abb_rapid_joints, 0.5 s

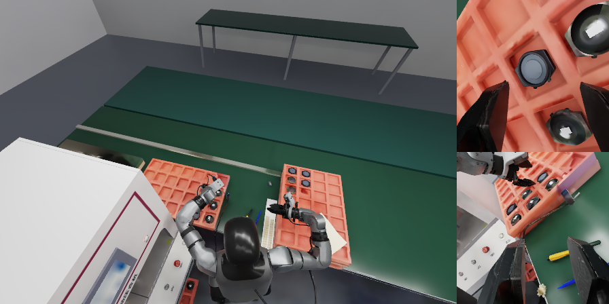R joints -3 -65 -33 -14 88 70 41, 237 -167 199, 42 85 -32, 60 -53 -60, 34. L joints -98 50 -79 9 -60 73 -3, 396 146 110, 53 6 -84, -69 -54 -48, 58. Camera -128 67 1104, 63 -4 -78, -6 -100 0
T_ROB_R: MoveAbsJ [-3.2,-65.3,-33.2,-14.2,87.9,70.0,41.1], vmax, fine, tool0;
T_ROB_R: g_MoveTo 34.3;
T_ROB_L: MoveAbsJ [-97.7,50.5,-78.5,8.6,-59.9,73.2,-3.4], vmax, fine, tool0;
T_ROB_L: g_MoveTo 58.1;

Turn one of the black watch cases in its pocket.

T_ROB_R: MoveAbsJ [-12.9,-65.0,-22.9,-9.1,92.3,70.7,38.2], vmax, fine, tool0;
T_ROB_R: g_MoveTo 34.1;
T_ROB_L: MoveAbsJ [-107.6,53.2,-99.7,1.3,-41.2,58.1,-27.4], vmax, fine, tool0;
T_ROB_L: g_MoveTo 58.3;
